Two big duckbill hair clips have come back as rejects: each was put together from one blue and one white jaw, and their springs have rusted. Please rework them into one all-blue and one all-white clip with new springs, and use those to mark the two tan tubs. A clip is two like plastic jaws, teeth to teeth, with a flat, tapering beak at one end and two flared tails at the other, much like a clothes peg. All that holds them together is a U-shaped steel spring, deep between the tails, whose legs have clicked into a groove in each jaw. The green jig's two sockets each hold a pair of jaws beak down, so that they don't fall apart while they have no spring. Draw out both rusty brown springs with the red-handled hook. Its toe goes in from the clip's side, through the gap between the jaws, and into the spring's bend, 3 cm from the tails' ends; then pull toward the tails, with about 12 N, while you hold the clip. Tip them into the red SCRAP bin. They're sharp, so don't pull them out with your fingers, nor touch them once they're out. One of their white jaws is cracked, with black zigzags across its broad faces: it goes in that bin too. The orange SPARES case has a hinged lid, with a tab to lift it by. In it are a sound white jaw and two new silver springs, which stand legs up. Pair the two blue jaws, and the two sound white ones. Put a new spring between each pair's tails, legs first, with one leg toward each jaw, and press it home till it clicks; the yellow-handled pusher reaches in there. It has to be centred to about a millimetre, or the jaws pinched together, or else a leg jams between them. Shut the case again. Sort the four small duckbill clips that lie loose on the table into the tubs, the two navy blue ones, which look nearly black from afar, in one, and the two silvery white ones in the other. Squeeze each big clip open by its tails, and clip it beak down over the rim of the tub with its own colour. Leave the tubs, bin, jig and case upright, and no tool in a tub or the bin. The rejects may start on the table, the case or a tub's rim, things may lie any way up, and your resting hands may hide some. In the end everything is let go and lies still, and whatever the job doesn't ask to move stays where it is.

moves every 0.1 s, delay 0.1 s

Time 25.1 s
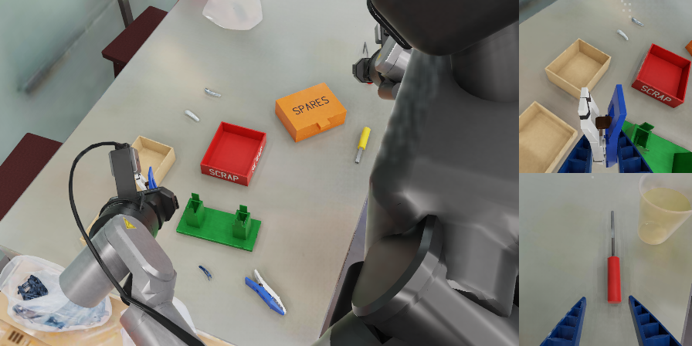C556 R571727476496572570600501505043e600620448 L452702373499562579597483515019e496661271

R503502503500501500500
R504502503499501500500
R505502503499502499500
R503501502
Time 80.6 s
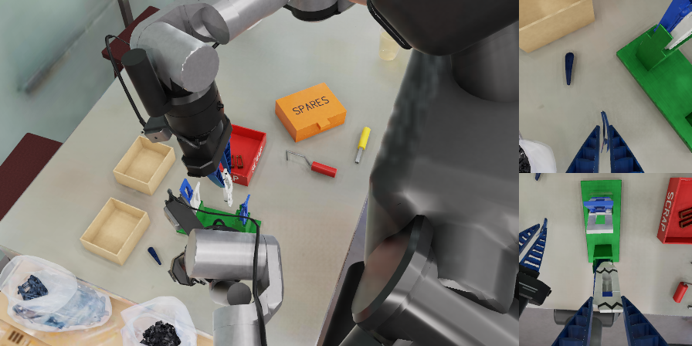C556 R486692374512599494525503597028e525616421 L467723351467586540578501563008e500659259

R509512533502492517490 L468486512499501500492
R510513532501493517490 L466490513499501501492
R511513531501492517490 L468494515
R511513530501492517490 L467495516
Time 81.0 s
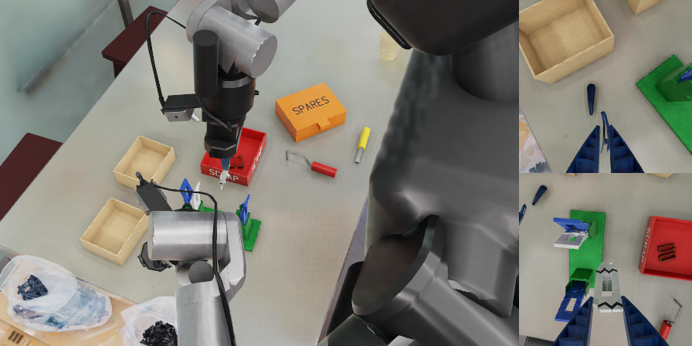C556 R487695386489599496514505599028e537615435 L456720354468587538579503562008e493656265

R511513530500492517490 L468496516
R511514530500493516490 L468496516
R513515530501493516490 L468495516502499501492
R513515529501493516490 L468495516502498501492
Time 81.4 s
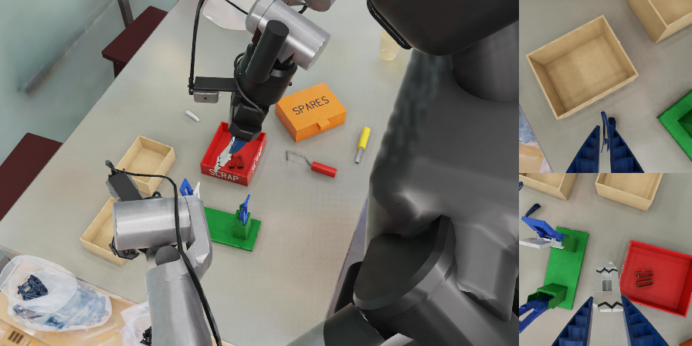C556 R489700398463593494501506600028e556614447 L444720359467586538579503562008e488653273

R514515530501493516490 L469496517503498500492
R514515531501493516490 L469496517503499500492
R515517531500493515490 L473499515503499501492
R514519531500494515490 L477502514503498501492
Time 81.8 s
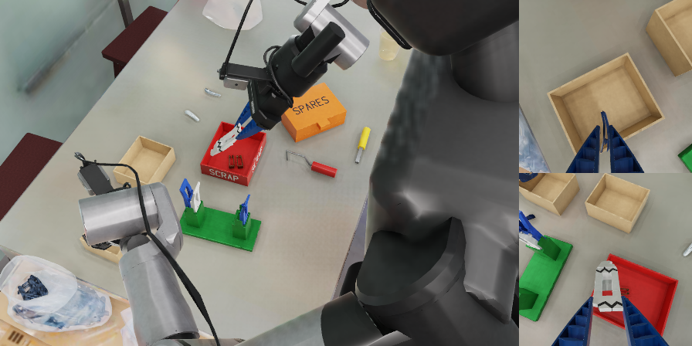C556 R491704411438577488485503599028e577614452 L430720365465585540577501564008e485651281

R511514520501498507490 L488502509
R511519512500499502490 L493507506
R502518508500498505490 L495512506
R505521509500499504490 L497513504
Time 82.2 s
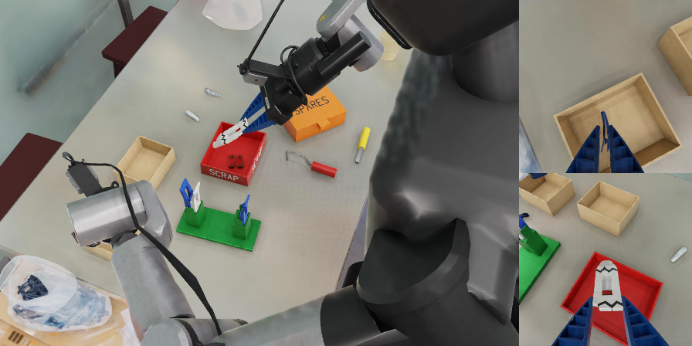C556 R494710419430571487481500598028e587617451 L426725367465584540576501565008e485651286

R504517502 L499510504
R503515500 L500509504
R501512498 L501508504
R500509499 L501506503
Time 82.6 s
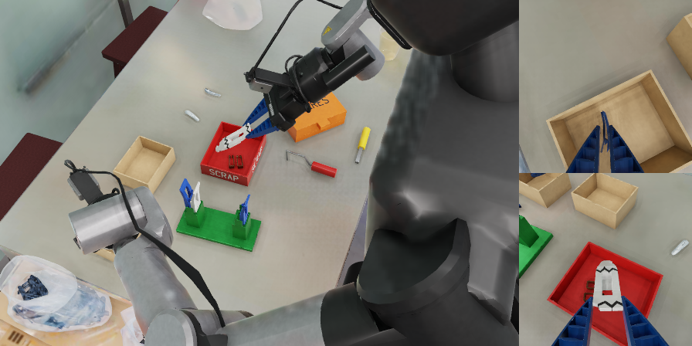C556 R495716419429569486481500598028e589623450 L425730368465584540576501565008e486652289

R500507499 L501505503
R500506499 L501505503
R500507499 L501504503
R500507499 L501504502
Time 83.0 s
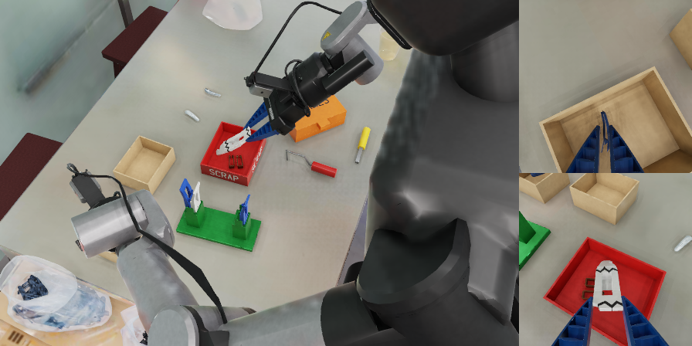C556 R495719420429569486481500598028e589625449 L425732368465584540576501565008e487652290

R500506499 L501504503
R500503499500500500528 L501502503
R500501499500500500528 L501500503
R500501498500500500523 L501498503
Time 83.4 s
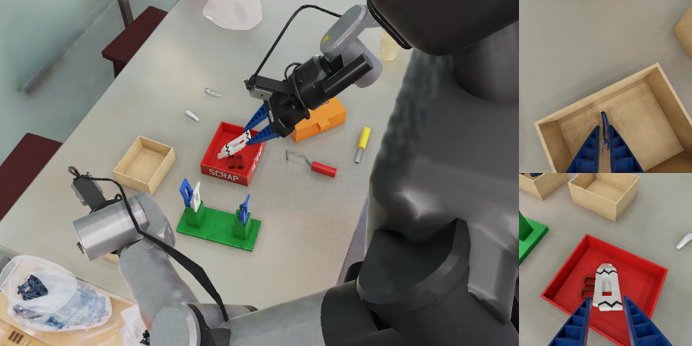C556 R495720420429569486481500598050e589627449 L425733367465584540576501565008e487652291

R500500498500500500505 L501498503
L501498503
L500499502
L500499502
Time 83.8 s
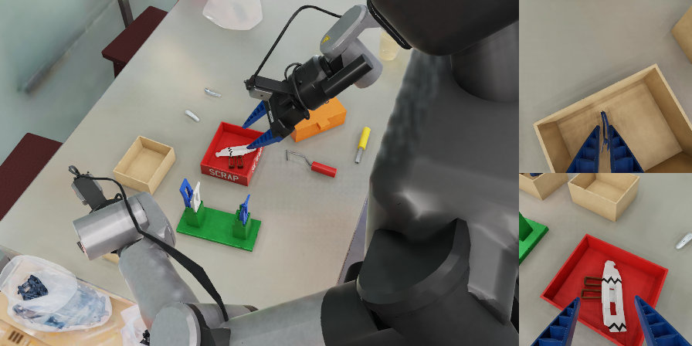C556 R495720420429569487481500598054e589627449 L425733368465584541576501565008e487652291

L501498502
L501498503
L500498502
hold
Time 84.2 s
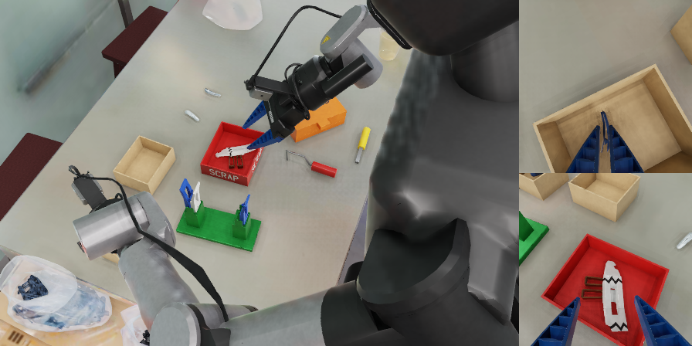C556 R495720419429569486481500598054e589627449 L425733368465584541576500565008e487653291

L500499502
L500499502
L501498503
L501498503
L501498503
L500499502
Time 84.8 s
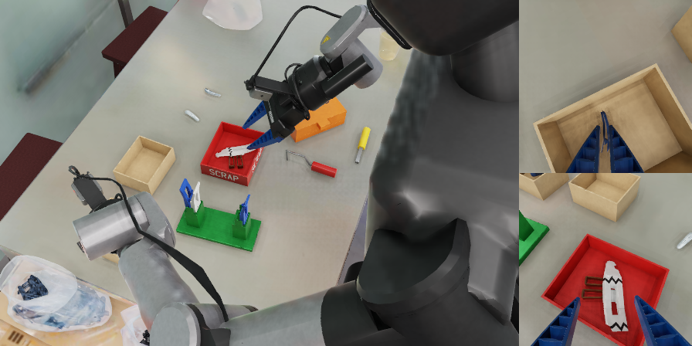C556 R495720419429569486481500598054e589627449 L425733368465584541576500565008e487653291

L500499502
L500498502
L501498503
L501498503
L500498502
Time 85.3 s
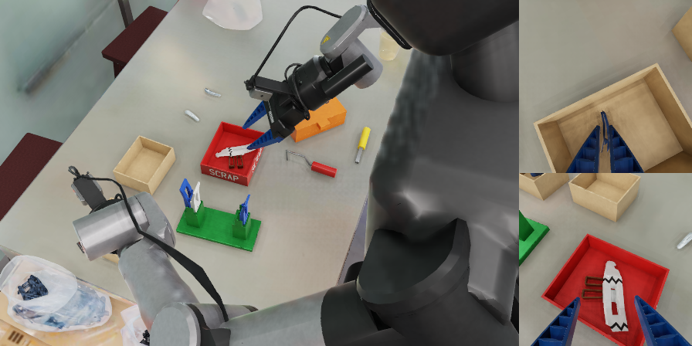C556 R495720419429569486481500598054e589627449 L425733368465584541576501565008e487652291

L500498502
L500498502
L500498502
L500498502
L500499502
L500499502
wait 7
R499486499500500499500
R498471497500501498500
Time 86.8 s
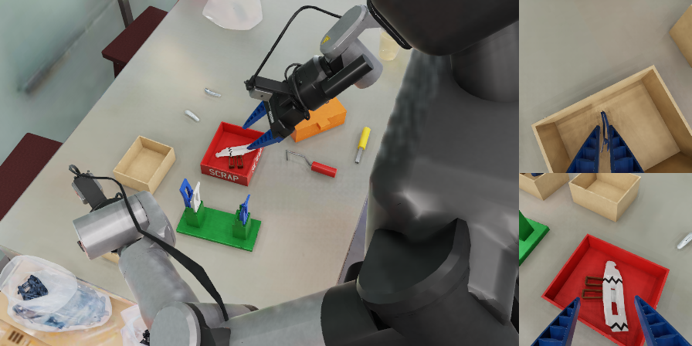C556 R495719419430570486481501598054e588624449 L425733368465584541576500565008e487652291

R497470499
R494472493500502497490 L500500500501500500514
R492472489500505494491 L500500500501500500513
R489473488500503496495 L501501498500500500510
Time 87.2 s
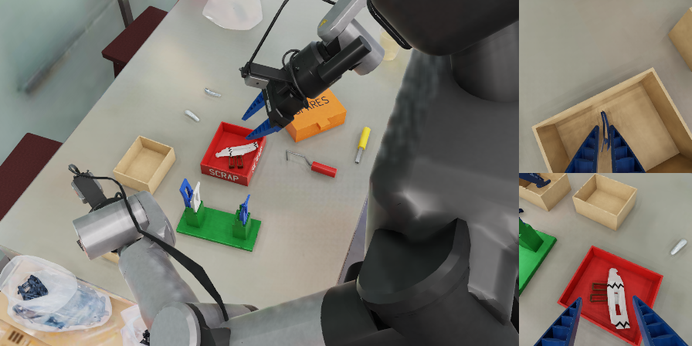C556 R493707416434574489486502599046e584616451 L425733369465584542576500565019e487652290

R489481488500503496500 L501486498
R489487486500505495500 L500471498
R487487482499504495500 L498466500
R485489478499505494500 L502475497
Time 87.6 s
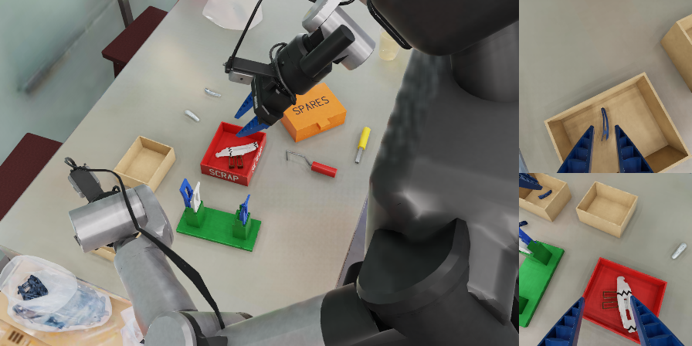C556 R490702412439579493492503600046e577614451 L426725368465584541576500565020e486651287

R482490474500506493500 L505483494
R479492468499506492500 L513494487499501501508
R478493470499506492500e450507485 L519499482499502501508
R478495472500507493500e451505481 L525503479499502500505
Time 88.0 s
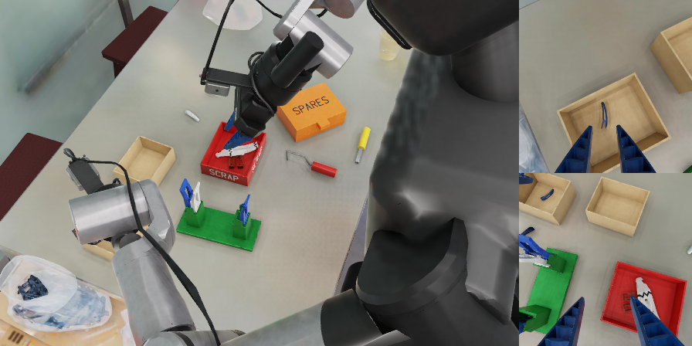C556 R483700400450587498503504600046e559618447 L430719365464583542577501564027e486651279

R479496472500507492500 L527503479499501500500
R480497471499506492500 L530504481499502500500
R478496472499507492500 L530505483
R487498483500504495500 L518505489
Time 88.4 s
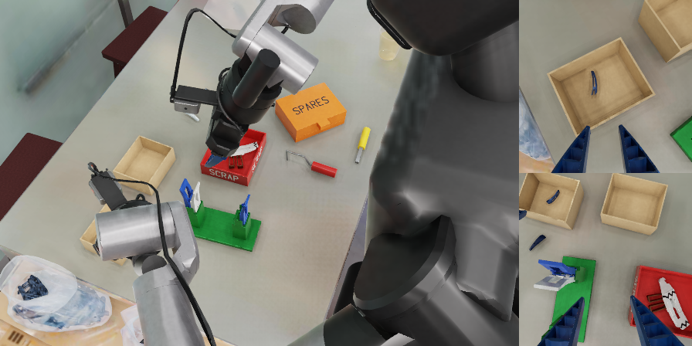C556 R476699389462592503514503599046e542620438 L441719358465583543578501562027e489653269

R488497485500504497500 L516508491499502499500
R489499485500506494500 L516509491
R487497482499505495500 L518511490e514510490
R491497490499503497500 L511507494e511508494
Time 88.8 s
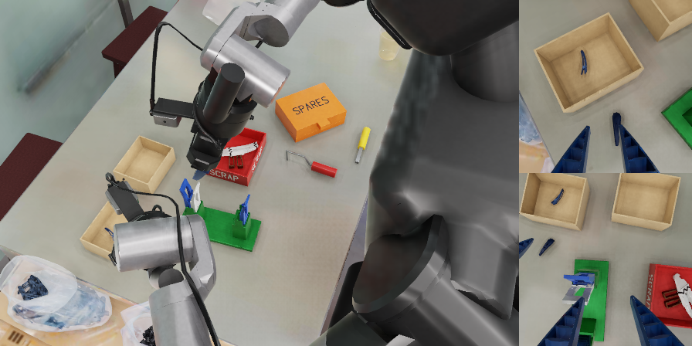C556 R472699383467594505519502598046e533621431 L446721355466584543579501561027e492655265

R494498492500503497500 L509507496
R494498493500503496500 L508507496500501500500
R494497491499503497500 L510508496
R494497494500503498500 L508507495
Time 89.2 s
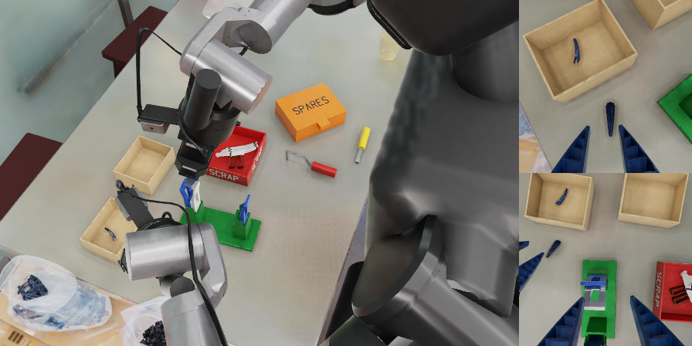C556 R470698379473596506523501597046e528621425 L450724354466584543580501561027e495657263

R496498494500503497500 L507505497
R496498495499502497500 L506505497500501499500
R496498495499502498500 L506505497
R496498496500503498500 L506506496
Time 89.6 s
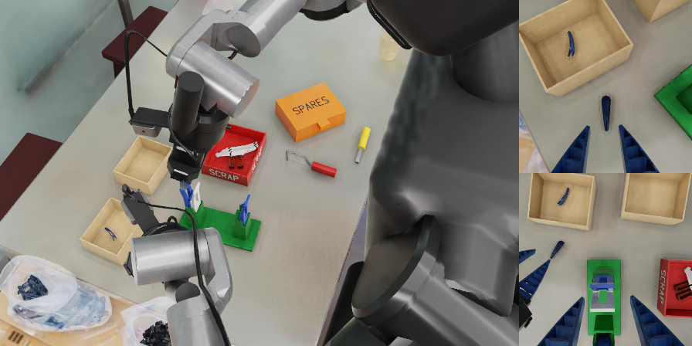C556 R468697377476597506526500597046e525621421 L451725353467584544580500560027e496658262

R497499496 L506505497
R498499498 L504503498
L502502499
L502502499
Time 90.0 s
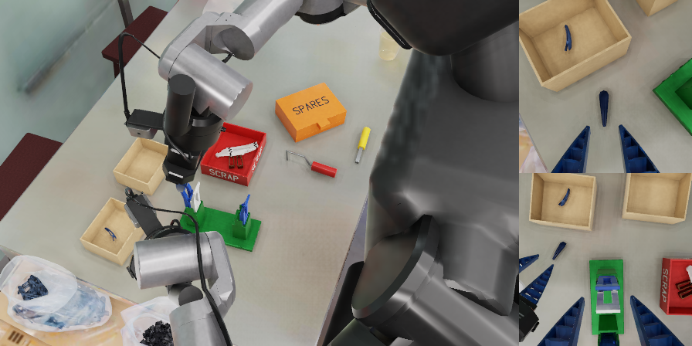C556 R467697376478597507528500596046e524620420 L453726352467584544580500560027e497658262

L502502498
L502502498
L501502499
L501501499
L502501499
L502501499
L501502499
L501502499
L502501499
L502501499
L502501499
L501502499
L501502499
L502501499
L502501499
L502501499
L501502499
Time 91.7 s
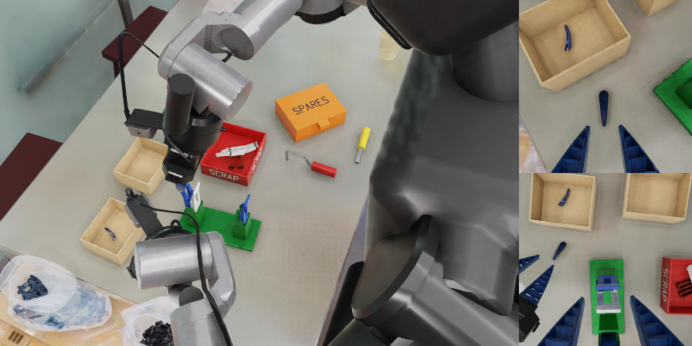C556 R467697376478597507528500596046e524621420 L453726352467584544580500560027e497659262

L501502499
L501502499
L502501499
L502501499
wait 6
R499507500 L497508504
R498512501 L494514508
R499515500500499501500 L494513509
R499512500 L495509508
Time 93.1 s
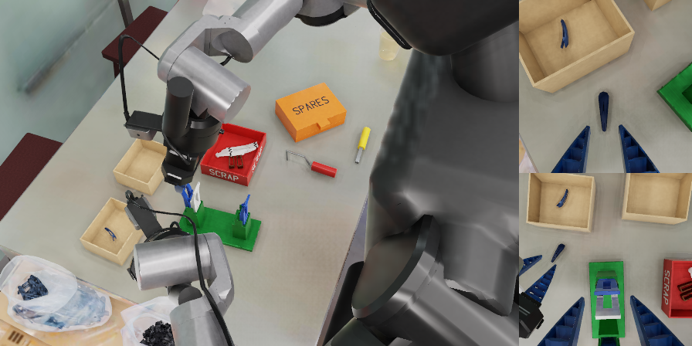C556 R466700377477597507528500596046e524622419 L451731354468584543580500560027e497659264

R501510499 L495508506500501500500
R500508499 L496506506
R500507499 L497504505
R500506499500500501500 L498504505
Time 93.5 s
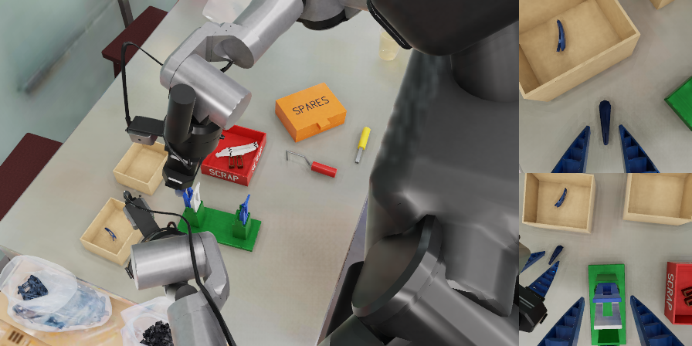C556 R466703377476597506528500596046e525623419 L450734356468584543580500559027e497660267

R500506499 L498504504
R501507499 L498504504
R500506499 L498504505
R501504499500499500460 L499502503501501500472
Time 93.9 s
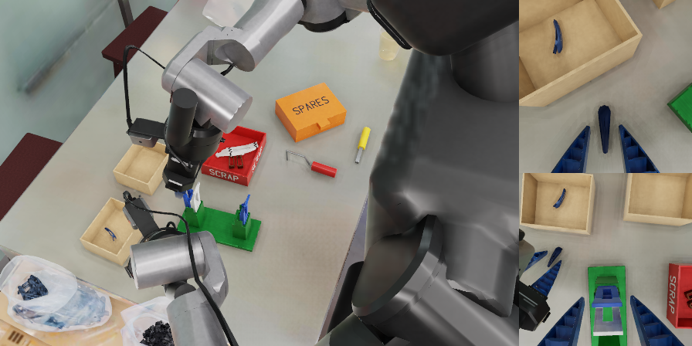C556 R466705377476597506528501596046e525624419 L449736356468584543580500559027e497660268

R501502499500499500460 L500500502501501500472
R501502499500499500470 L499499500500500500485
R501502499500500500474 L500500501500500500491
R501502499500500500474 L500500501500500500491
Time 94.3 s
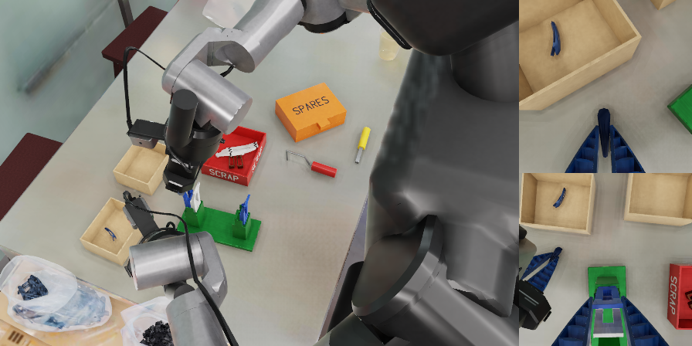C556 R466705377475597506528501596028e525625419 L449736357468584544581500559010e497660269

R501502499500499500474 L499500501500500500491
R501502499
R501502499
R501502499
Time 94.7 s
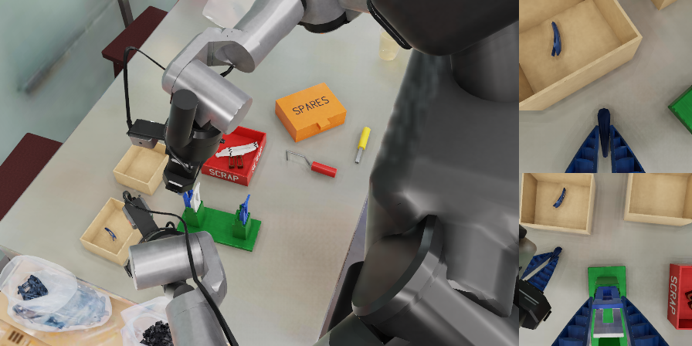C556 R466705377475597506528501596028e525624419 L449736357468584544581500559010e496660269

R501502499
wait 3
R501502499
R500493500 L501491500
R498485500 L501483500
R492471501 L495472503499504502491
R488464503 L490466506497507504491
R489467505501501502490 L485463510496512507491
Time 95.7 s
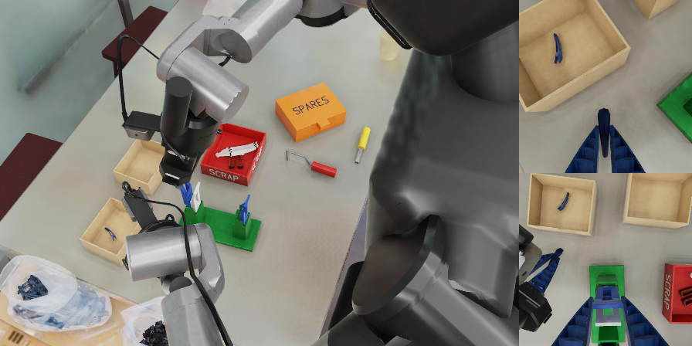C556 R464696377476597506527501596028e524620420 L448727358469585543584503554010e492656269

R494475506 L484465512494516508491
R499487502 L484468511493516509491
R499495500 L484470512493516509491
R508492505503500502490 L484478511493516508491
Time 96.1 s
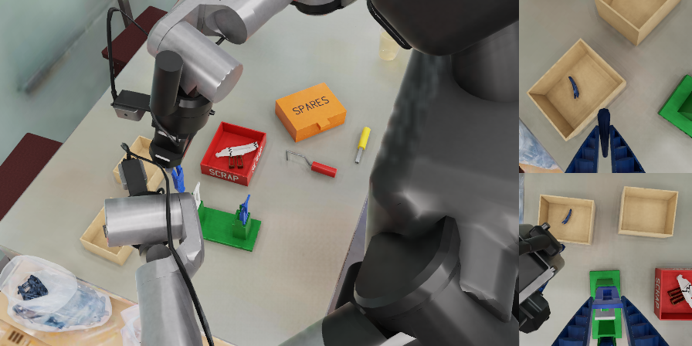C556 R462690379475596507528500596028e524616421 L444715362470585543593516534010e485650272

R514485511506500504490 L483482511494516508491
R518483514507500505490 L484491511493516508491
R520483513507500505490 L484496512493516509491
R521489506504500503490 L485505513494516508491e497497519
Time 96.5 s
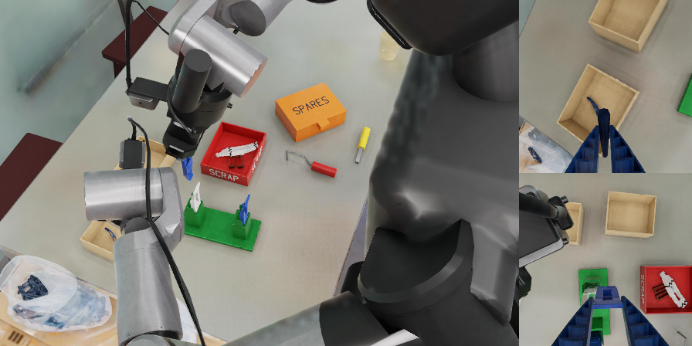C556 R470683384469594516530494595028e526613425 L437710368470586541595531505010e480643279

R521495499 L485511512494516508491
R521503491499499498490 L486516511493516507491
R522508484497499497490 L486519512493516508491
R520511480496499496490 L489523509495511506491
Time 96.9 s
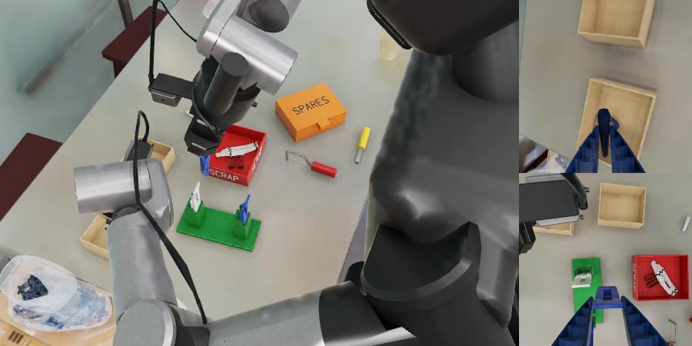C556 R478683381470594515530494595028e528612427 L430716372470586541588541478010e480643287

R516511482496498496490e497500496 L494523505497506503491
R512510485497499496490e497497497 L496520502498504502491
R506505493 L498511502
R504504493498499499490 L500509501
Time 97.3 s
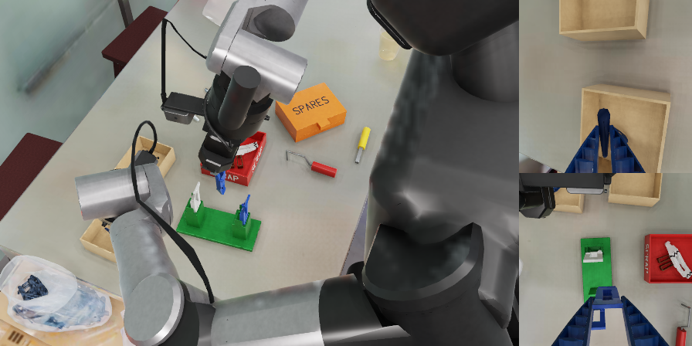C556 R483687376475596511529497596028e527613426 L429725374470587540585543470010e481644293

R505504492498499499490 L500510501
R507505492498499498490 L500511499
R506504493 L500510499
R505503494499500498490 L501508499
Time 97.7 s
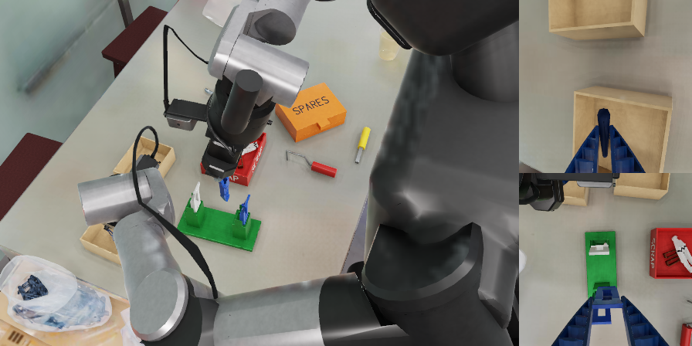C556 R485689373476597508528499596028e527614425 L428728374469586540585544470010e482645295

R504503495 L501507499
R504503496499500499490 L500507499
R504503496 L500507500
R504503495499499499490 L501506500
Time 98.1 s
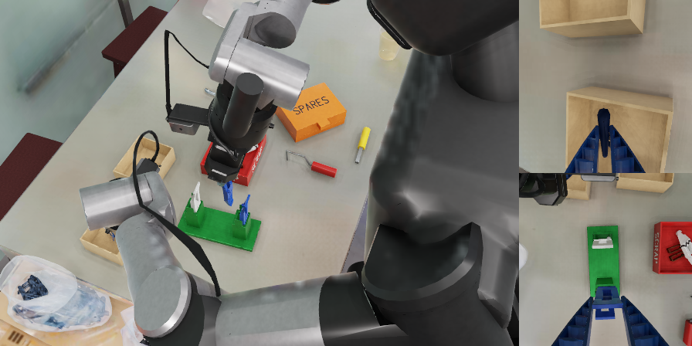C556 R486689372477597507528499596028e527615425 L428730374469586540585544470010e483646296

R502502496 L501504499
R501502498 L501502499
hold
hold
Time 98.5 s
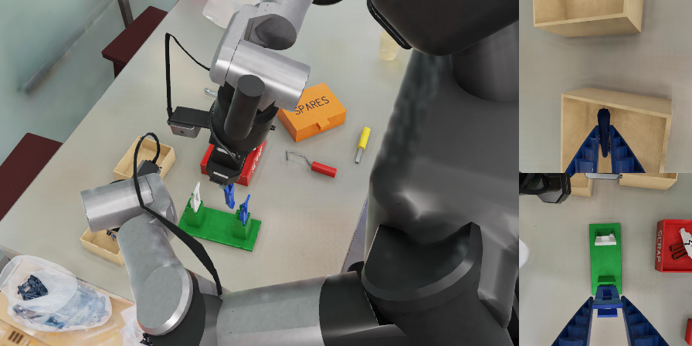C556 R486690371478597507528500596028e527616425 L429732374470587540585543470010e483646296

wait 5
R501502500
R501504499
R502506499499500499490
R502506499
R501506501
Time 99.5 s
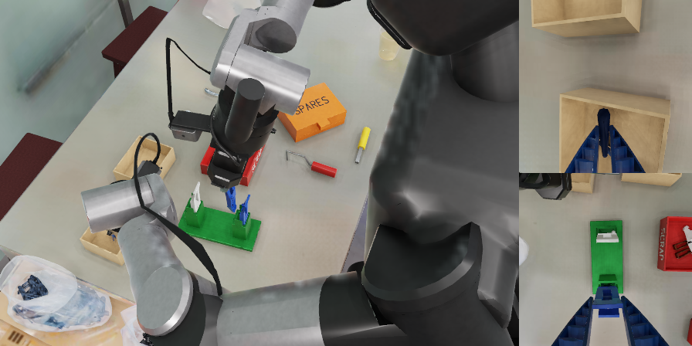C556 R487692370479598506527500596028e527616425 L429732374470587540585543470010e483646296

R501506501
R501506500
R502506499500500499490
R501504499
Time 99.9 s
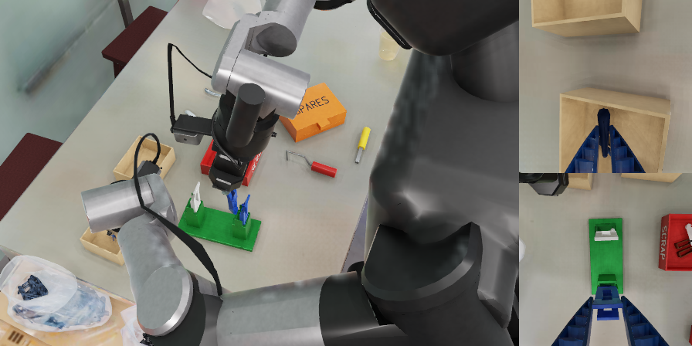C556 R488694370479598506527500596028e527618425 L429732374470587540585543470010e483646296

R501504500
R501505500
R501506500
R501506499
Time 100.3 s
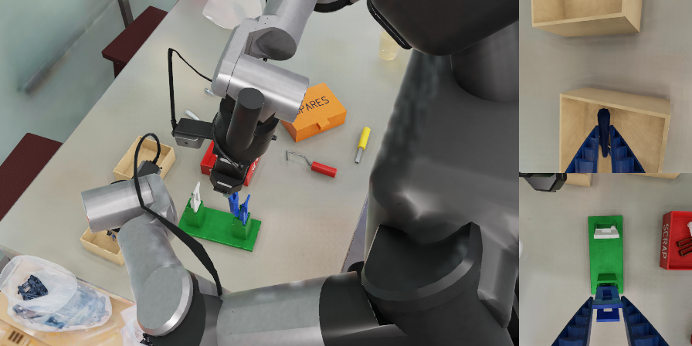C556 R488697370480598506527500596028e527619424 L429732374470587540585543470010e483646296

R501506499
R501505500
R501505500500501501490
R501506500
